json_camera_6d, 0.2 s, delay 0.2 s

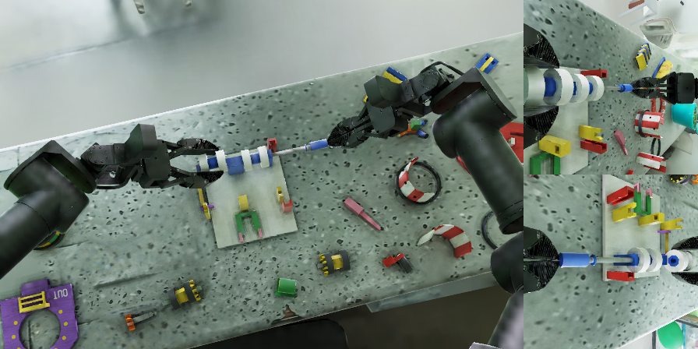R 156 -70 1040, -69 37 63, -22 -93 30, 0. L -98 -24 1000, 85 -3 53, 22 93 -30, 43. Camera 1018, 0 -31 -95
{"right": {"position": [0.156, -0.070, 1.040], "rotation": [-0.692, -0.072, -0.718, -0.219, -0.927, 0.304], "gripper": 0.000}, "left": {"position": [-0.098, -0.024, 1.000], "rotation": [0.480, -0.372, -0.794, 0.219, 0.928, -0.303], "gripper": 0.043}}

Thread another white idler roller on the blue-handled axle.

{"right": {"position": [0.156, -0.071, 1.039], "rotation": [-0.692, -0.071, -0.718, -0.219, -0.927, 0.303], "gripper": 0.000}, "left": {"position": [-0.098, -0.018, 1.013], "rotation": [0.483, -0.373, -0.792, 0.217, 0.927, -0.305], "gripper": 0.000}}
